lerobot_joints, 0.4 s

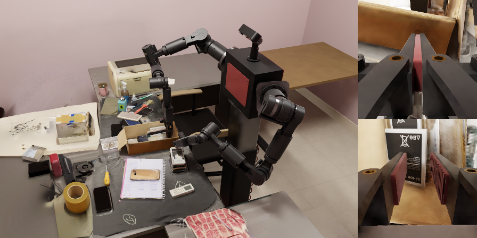R joints -30 61 38 -97 69 93 81, 368 -125 51, 0 7 -100, -6 -100 -7, 27. L joints 65 99 -64 -100 -34 64 23, 361 -41 63, 13 -77 -62, -99 -15 -1, 0. Camera 869 1408 1282, -29 -77 -56, -94 35 0
{"right_j1.pos": -29.8, "right_j2.pos": 61.2, "right_j3.pos": 38.3, "right_j4.pos": -96.6, "right_j5.pos": 69.2, "right_j6.pos": 93.1, "right_j7.pos": 81.4, "right_grip.pos": 32, "left_j1.pos": 65.2, "left_j2.pos": 98.7, "left_j3.pos": -64.1, "left_j4.pos": -100.0, "left_j5.pos": -34.3, "left_j6.pos": 64.2, "left_j7.pos": 23.3, "left_grip.pos": 0}

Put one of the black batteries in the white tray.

{"right_j1.pos": -30.2, "right_j2.pos": 61.5, "right_j3.pos": 38.1, "right_j4.pos": -96.5, "right_j5.pos": 68.6, "right_j6.pos": 92.6, "right_j7.pos": 81.3, "right_grip.pos": 31, "left_j1.pos": 65.2, "left_j2.pos": 98.7, "left_j3.pos": -64.1, "left_j4.pos": -100.0, "left_j5.pos": -34.3, "left_j6.pos": 64.2, "left_j7.pos": 23.3, "left_grip.pos": 0}
